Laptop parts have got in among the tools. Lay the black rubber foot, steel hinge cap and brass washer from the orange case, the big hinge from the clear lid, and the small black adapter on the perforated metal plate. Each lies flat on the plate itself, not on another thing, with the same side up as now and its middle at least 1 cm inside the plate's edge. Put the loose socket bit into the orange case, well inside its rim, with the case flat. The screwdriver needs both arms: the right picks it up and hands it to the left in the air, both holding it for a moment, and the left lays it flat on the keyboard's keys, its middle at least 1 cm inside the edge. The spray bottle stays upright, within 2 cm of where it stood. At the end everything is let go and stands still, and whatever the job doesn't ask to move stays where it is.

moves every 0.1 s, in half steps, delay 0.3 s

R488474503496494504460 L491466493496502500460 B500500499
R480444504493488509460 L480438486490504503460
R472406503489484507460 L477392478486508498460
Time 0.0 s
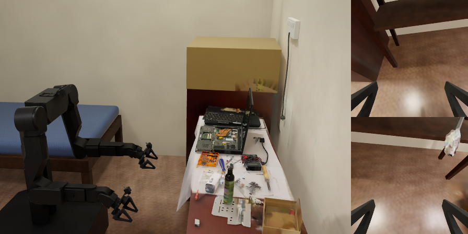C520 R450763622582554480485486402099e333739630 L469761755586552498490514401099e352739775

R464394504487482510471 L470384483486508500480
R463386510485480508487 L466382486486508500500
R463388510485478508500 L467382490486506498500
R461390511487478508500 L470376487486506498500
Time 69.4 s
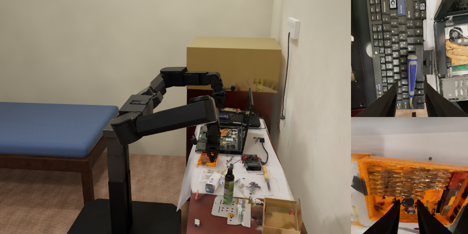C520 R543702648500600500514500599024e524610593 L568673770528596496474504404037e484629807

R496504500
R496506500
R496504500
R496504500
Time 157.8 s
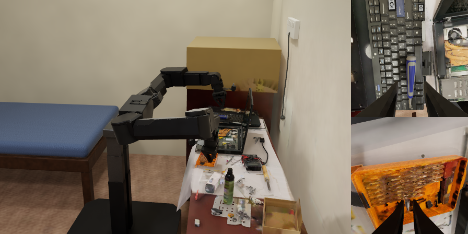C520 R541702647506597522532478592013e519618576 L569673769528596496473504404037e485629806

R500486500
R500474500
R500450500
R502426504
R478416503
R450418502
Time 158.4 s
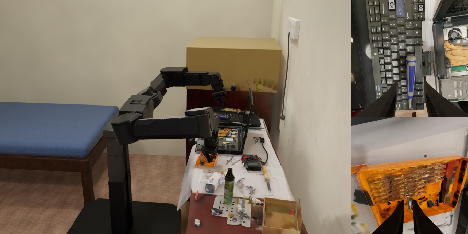C520 R541701646505598520532479593012e518618576 L569673769528596496473504404037e485629806

R437440495
R441462493
R447478492
R459482493
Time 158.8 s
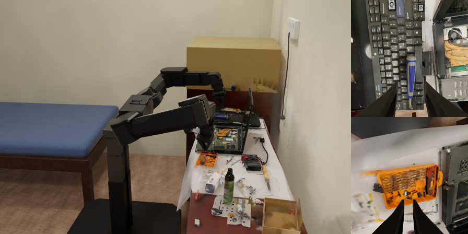C520 R533686648504598521531479593012e512606576 L569673769528596496473504404037e485629806

R467484492
R473486493
R477488493
R483488494e486496488
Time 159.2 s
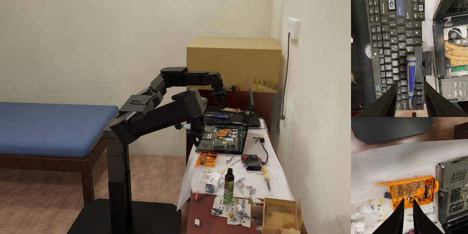C520 R525681648505598521530479593012e506600575 L569673769528596496473504404037e485629806

R485490496e486498488
R486490498
R486488498
R486486498
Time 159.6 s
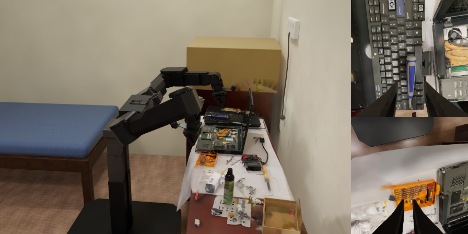C520 R520680647505598520531480593012e504597575 L569673769528596496473504404037e485629806

R492490497
R496494496
R500494498
R500494498
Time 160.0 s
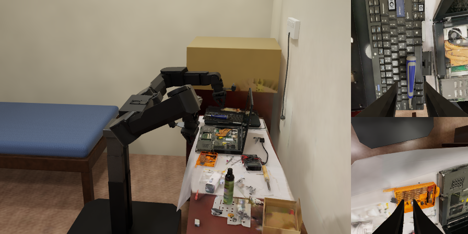C520 R517679647505598520530479593012e502596575 L569673769528596496473504404037e485629806

R502494498
R502494498
R502494498
R500496500
hold
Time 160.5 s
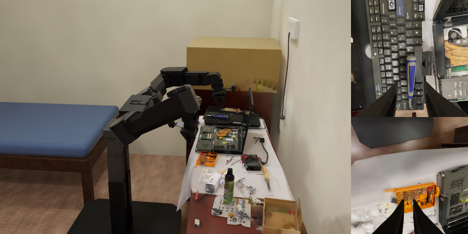C520 R517679647505598521531479593012e502596574 L569673769528596496473504404037e485629806

hold
hold
hold
hold
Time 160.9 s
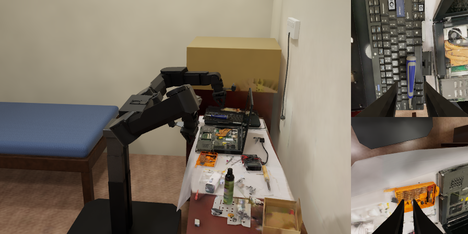C520 R517678647505598521531479593012e501596574 L569673769528596496473504404037e485629806

hold
hold
hold
hold
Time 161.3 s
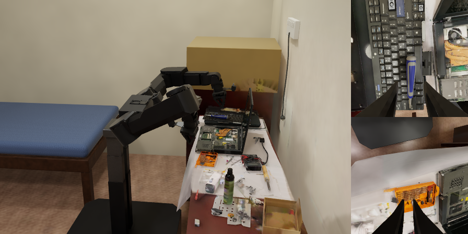C520 R517678647505598521531478592012e501596574 L569673769528596496473504404037e485629806

hold
hold
hold
hold
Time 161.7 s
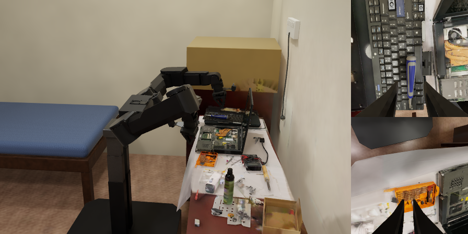C520 R517678647505598521531478592012e501596574 L569673769528596496473504404037e485629806

done
